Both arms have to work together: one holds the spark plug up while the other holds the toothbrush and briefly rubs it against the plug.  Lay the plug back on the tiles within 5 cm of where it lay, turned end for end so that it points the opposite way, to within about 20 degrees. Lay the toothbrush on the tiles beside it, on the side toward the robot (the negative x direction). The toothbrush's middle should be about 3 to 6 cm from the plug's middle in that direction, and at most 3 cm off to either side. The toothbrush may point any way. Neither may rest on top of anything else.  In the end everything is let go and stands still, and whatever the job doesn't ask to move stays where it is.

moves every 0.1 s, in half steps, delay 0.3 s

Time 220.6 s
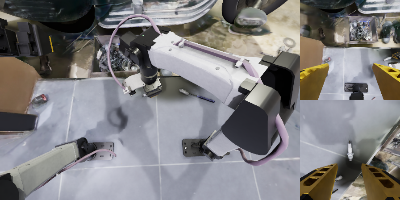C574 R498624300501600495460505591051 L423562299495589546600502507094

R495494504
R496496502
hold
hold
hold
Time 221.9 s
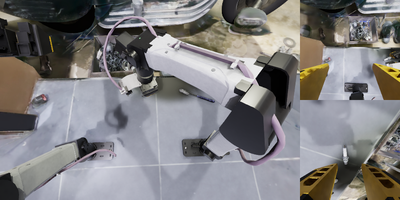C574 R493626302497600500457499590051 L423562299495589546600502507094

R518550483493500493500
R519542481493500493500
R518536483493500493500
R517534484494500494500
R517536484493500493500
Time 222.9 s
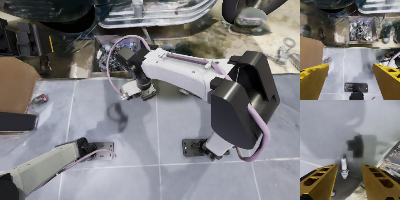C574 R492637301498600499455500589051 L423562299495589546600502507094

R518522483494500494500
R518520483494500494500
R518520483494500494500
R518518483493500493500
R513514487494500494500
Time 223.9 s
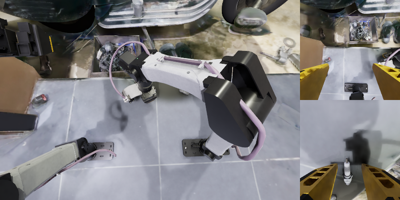C574 R494641299500600497455503589051 L423562299495589546600502507094

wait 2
R500500500500500500460
R500500500500500500460
R500500500500500500472
R500500500500500500489
R500500500500500500490
R500500500500500500490
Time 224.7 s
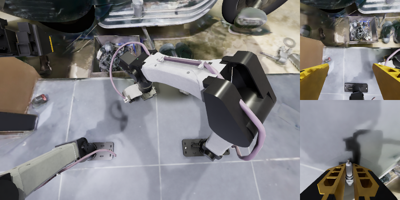C574 R495642299500600496455503589011 L423562299495589546600502507094

R500500500500500500490
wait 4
R499494502500508500490
R499488502500514500490
R500486504502528501490
R496484510502540501490
R493482512502548504491
R492480516504552505491
R487478520506554506491
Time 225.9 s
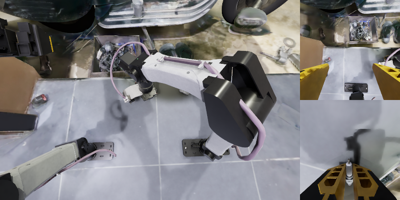C574 R496642298502600495460505592011 L423562299495589546600502507094

R489476521504554505491
R488476523506556506491
R487478525506556506491
R487480525506556506491
R487480525506558506491
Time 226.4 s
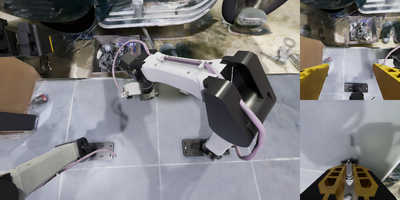C574 R497641298502600494486506599011 L423562299495589546600502507094

R489484526506558506491
R490486527504558505491
R490488527504558505491
R491488530504558505491
R492488528506552506491
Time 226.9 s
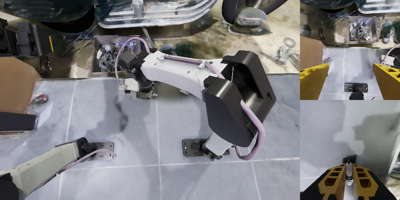C574 R498640299500600495516504599011 L423562299495589546600502507094

R490488527506544506491
R491492525506532506491
R492498524504522505491
R493500522504516505491
R493500522504512505491
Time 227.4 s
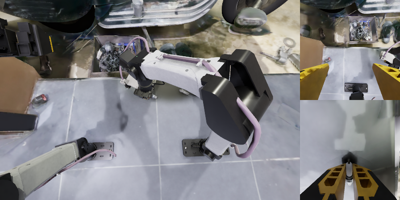C574 R499641299500600496541504591011 L423562299495589546600502507094

R493498522504510505491
R493498522504510505491
R493498522504510505491
R493498522504510505491
R493498522504508505491
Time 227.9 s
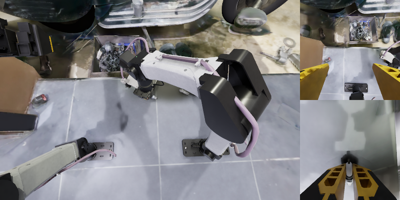C574 R499642299501600495545504589011 L423562299495589546600502507094

R493498519504508505491
R493498519504506505491
R494498517504504505491
R496498510
R498500503
hold
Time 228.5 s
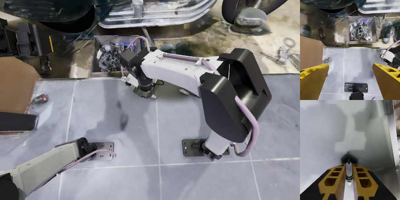C574 R498642301499600497548504588011 L423562299495589546600502507094

hold
R499498502500500500540 L512508500498498499460
R499500502500500500540 L523516500496494500460
R500498500500500500526 L546530498491486499477
R498492499 L560538498489480498495
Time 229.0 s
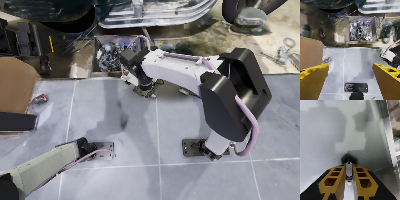C574 R498642302498600497548503587017 L423563299495589545600502507084

R501492498 L545528495493478500500
R500484500 L541526495493470500500
R500478500 L549530497491466499500
R497474501 L552532497489466498500
R500460500 L553542498485462498500
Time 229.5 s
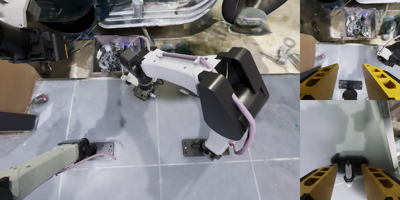C574 R498643302498600497549504587050 L433570300494593537599502511051

R503448499 L556550497480458497500
R500446500 L546544498483464497500
R521440501507498507500 L548544499483460497500
R542434500508498510500 L554546496482458496500
R547442496506498509500 L549538497486466496500
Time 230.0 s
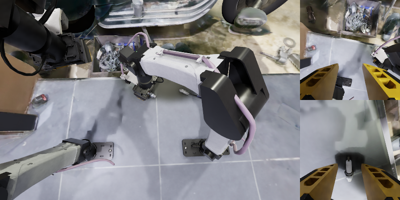C574 R498639302500600495549504587050 L446577300490596527597503526051

R565456486505494508500 L545534500487466494500
R578472478504490509500 L549530497488466493500
R583474476504488509500 L553534498486466492500
R578472480507486516500 L558534498486466489500
R576474479507484519500 L559530499487466487500
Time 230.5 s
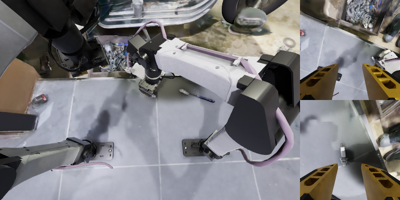C574 R506630303495600500550502586050 L456585300488598513590505544051

R581478475506482520500 L564530500488468485500
R553486476504482517500 L549516500493476489500
R548488476504480517500 L551516501494476487500
R556492474504480519500 L558520505495474485500
R573490473505482522500 L568530505491472485500
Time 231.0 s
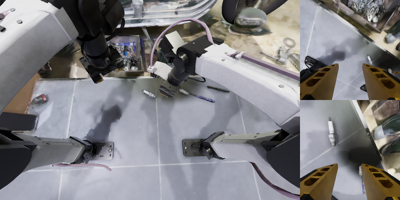C574 R524625303487599506549501587050 L465594299491600500580508559051

R545490476504482519500 L553522502491478488500
R541492476504478519500 L554522501492478486500
R550496472503478521500 L559524504493476484500
R570496471507480523500 L568536500489474484500
R540496470504480519500 L553530495489480488500
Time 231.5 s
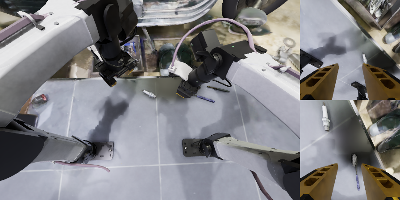C574 R537622302477597510546502589050 L474599299497600494572507569051

R534498472506476520500 L552534492489480488500
R541500471505476522500 L556538493490478486500
R553500472505480522500 L561548489487478487500
R530500474507478519500 L547542485485482490500
R518504478507478516500 L538538484485484493500
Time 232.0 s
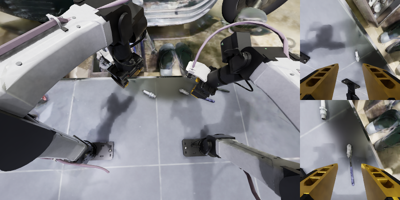C574 R551621302468594513544503590050 L483604301506600492562502578051

R513508480504480517500 L535534489488486493500
R514512481502484515500 L533534488490488494500
R511510483503486514500 L530532486490490494500
R504506486504486512500 L526528485490490496500
R497504486503488511500 L522522488492492497500
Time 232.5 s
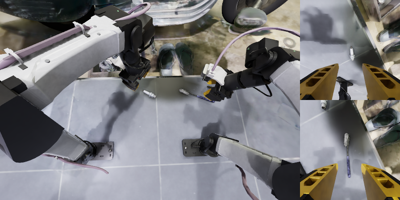C574 R562621300461591514540503592050 L490611301513599489554502584051

R494506487502490513500 L517524487492494497500
R493510489502492513500 L516524489492496497500
R493512489501492510500 L515528488492496497500
R493514489501492510500 L516528489492496497500
R489512488501494510500 L513522487492498497500
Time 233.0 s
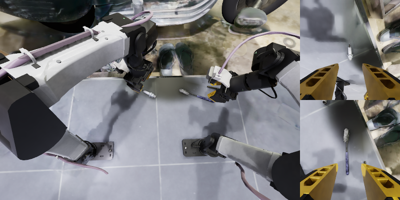C574 R565622299458590514536502593050 L493614301516598488550502587051

R487510487498494511500 L510516487494498499500
R482508487498496511500 L510512487494500499500
R482508487499496509500 L509510489
R484506488499496509500 L509510489
R482506487499496509500 L509510489
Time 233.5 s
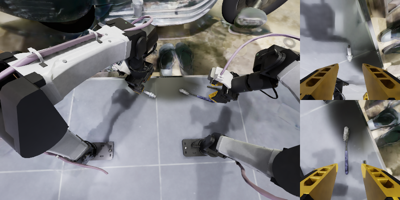C574 R567623299457589513535503594050 L494617301517598488548503588051

R487504490500498507500 L508510491
R490502494 L506506494
R495498497 L504502498
L500500500
hold
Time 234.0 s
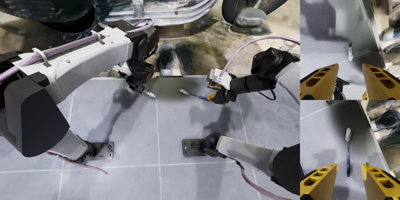C574 R565624298454588512533505594050 L495618300517597486549504587051

hold
hold
hold
hold
hold
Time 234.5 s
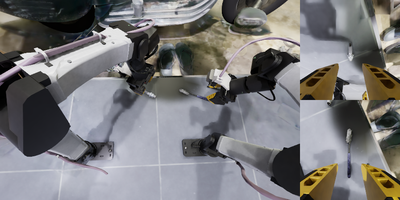C574 R564624298453587512533505594050 L495618300518597485548505587051

hold
R498512499 L503510499
R498524499 L504522498500498500500
R496544495 L504542493
R494552494 L506552490498496503500
R493544493 L505540489498496503500
R494540494 L501534491
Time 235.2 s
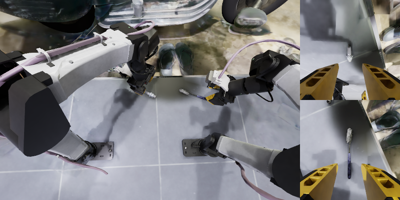C574 R564626297453587513533503594050 L496620300518597486548503588051

R497540498 L499528497
R497540498494500501500 L498530499
R496528495493500503500 L498520496
R496524495494500501500 L498518496
R497524498 L498516499
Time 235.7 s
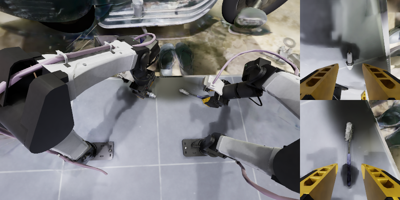C574 R564634297454587515533502594050 L497629299518597486547504588051

R497526498 L500518500
R497524498493500503500 L499518497
R497524498493500503500 L498516499
R497526498 L499516497
R495522497 L498514499
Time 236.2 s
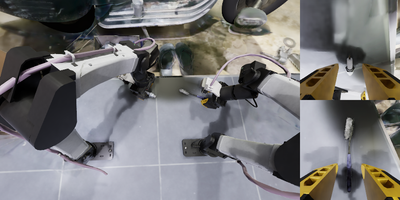C574 R564638297454587515533502594050 L497632299518597486547504588051

R496514495 L497508498
R497510498 L498504499
R497508498
R497508498
R497508498
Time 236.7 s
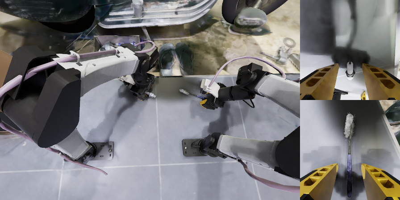C574 R564640297453587514533503594050 L496635299518597486547504588051

R497506501
R499504502
hold
hold
hold
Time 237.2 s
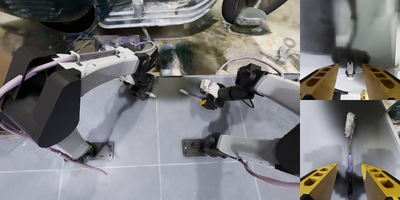C574 R564641296453587513533505594050 L497635298518597486547504588051

R499500502500500500460 L500500500500500500460
R499500502500500500460 L500500500500500500460
R500500500500500500473 L500500500500500500471
R501500498498500499490 L500500500500500500489
R501500498498500499491 L500500500500500500490
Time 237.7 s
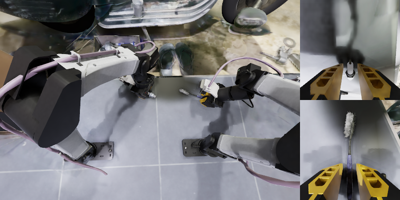C574 R564641297453587513533504594019 L497635298518597486546505588021

R500500500498500499492 L500500500500500500490
R500500500501500498492
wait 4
R501490498 L500494500
R501480498 L500488500
R500460500 L500476500
R498442503 L502464504
R494428506508514495492 L508446505
R488426504510528495492 L518430516506498494490
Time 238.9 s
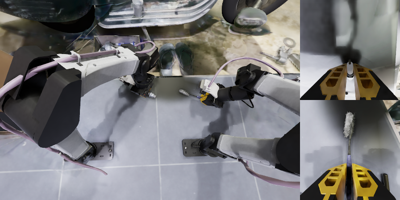C574 R563641295452587511534507594010 L497635298518597485546505588011

R478432493508542495492 L536418522509496494490
R469444481503550499492 L546410524510494492490
R462460467496556502492 L560412525511494493490
R462470462491560504492 L562420525509492494490
R460474466491564504492 L557438521506492494490
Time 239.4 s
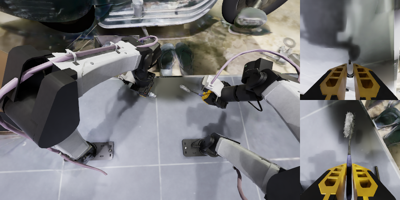C574 R560628294456587521544500590010 L498628297515597482546510588011

R460478466491566504492 L549454519505492496490
R459482472491564504492 L538466514504492498490
R463488480491562504492 L529472513504494498490
R479496489490552501492 L519476512
R487500502493542500492 L511480509
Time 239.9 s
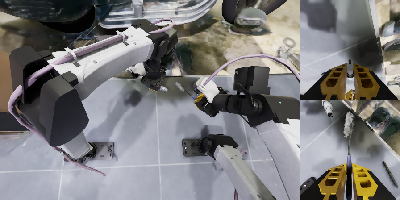C574 R549620287463586534567500574010 L508617300518597485543506590011

R491500511497530498492 L506482509
R494496513501520498492 L506482509
R495496508502514497492 L506482509
R494494506504510498492 L506482509
R492494505504508498492 L506486506
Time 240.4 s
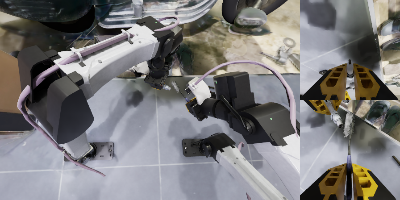C574 R542619283468588536581505559010 L511616301518597486542506591011

R494494506504508498492 L502492504
R491492504506506499492 L502494501
R491492504506504499492 L502494501
R492492502 L502496501
R493494503 L503496502
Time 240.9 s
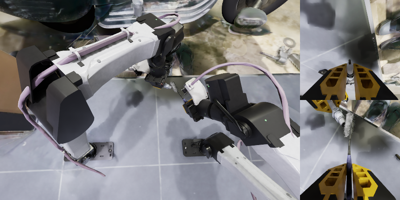C574 R540619282470588537583505556010 L511614301518598487541505591011

R495494504 L503496502
R495494504 L503496502
R495494504 L502496501
R495494504
R495494504
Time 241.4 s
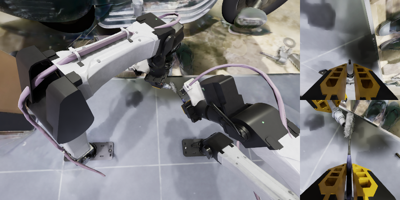C574 R539619282472588538584504553010 L511614301517598487541505591011

R495494504
R496494502
R496496502
R496496502
R496496502
R497496501
R499496502
R499496502
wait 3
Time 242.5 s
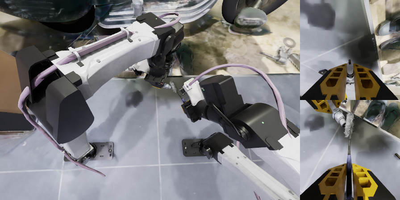C574 R539619282472588538584503554010 L511614301517598487541505591011

hold
hold
hold
hold
hold
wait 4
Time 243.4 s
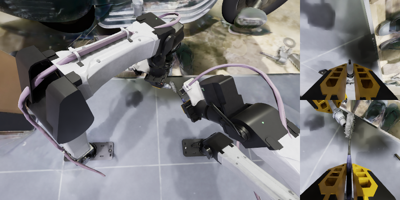C574 R539619282472588539584503554010 L511614301517598487541505591011

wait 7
R491500511
R485498524
R488498519
R497502501
R516510477
R525510464
R527514465497504493492
R526520474496506491492
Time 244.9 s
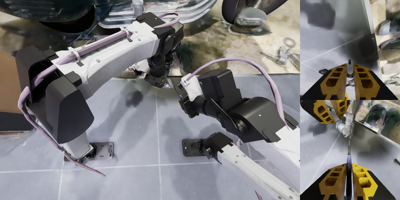C574 R536617285469587539583505555010 L511614301518597487541505591011

R519528493496506488492
R514530508494508487492
R509530520494508487492
R505528526496508488492
R512520515497508489492
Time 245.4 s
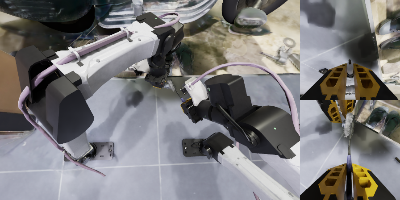C574 R536614282465585540582507557010 L511614301519597486541505591011

R521514501499508490492
R529516483499508490492
R536516468499508490492 L502500497
R536518468499508490492 L502500497
R535526474496510488492
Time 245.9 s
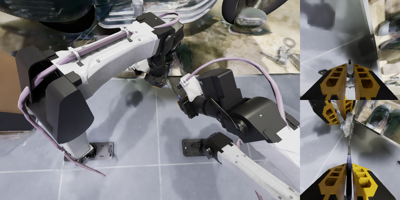C574 R534616285466586538582507557010 L511614302517598488541504591011

R525534494494510487492
R516536508492510486492
R511536521492508486492
R509532524495508485492
R514524511498508487492
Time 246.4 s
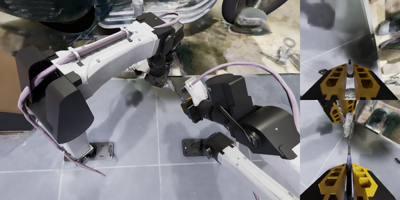C574 R536614282465584540581507558010 L511614302518598487541504591011

R521518501500510488492
R531518484500510488492 L502500497
R540518470500510488492
R540520470498510487492
R536526476497510486492
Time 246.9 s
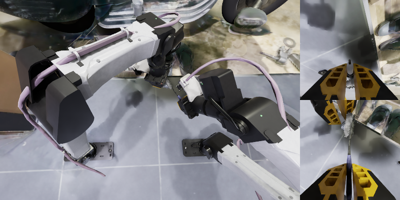C574 R534616285466586537581507558010 L511614302517598488541504591011

R542534500495510485492
R551536520495510485492
R547536515495502485492 L493506500499512502490
R535534501494492487492 L488510500499526502490
R528532489494482487492 L487514499500540500490
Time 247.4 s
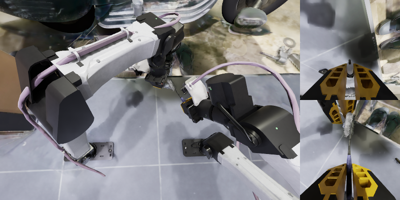C574 R537614283465584540582507557010 L511614301518597487541504591011

R527530486493480489492 L484518499500548500490
R525532483493476489492 L483522501499554502490
R523530482495474490492 L480526502498556503490
R521528482495474490492 L482530506498558503490
R519530481495474490492 L486532510499558502490
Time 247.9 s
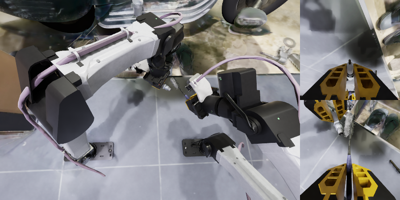C574 R541615285463585538577505563010 L511614300517597485557503582011

R519530481493474489492 L486536510498558503490
R519528481495474490492 L484536511498558503490
R518526483495472490492 L483536513498558503490
R517524484496472491492 L483534513498558503490
R514524485495472492492 L484534514500558504490
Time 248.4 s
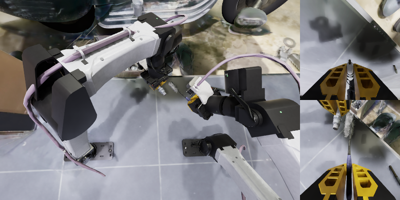C574 R542616284458585531565504576010 L509615299511597480582502557011

R513520487495472492492 L483534516500558504490
R511520486495474492492 L482536514499558506490
R511520486498474492492 L482538514500558507490
R511522486498474492492 L483538513500558507490
R511520486495474492492 L483536513500560507490
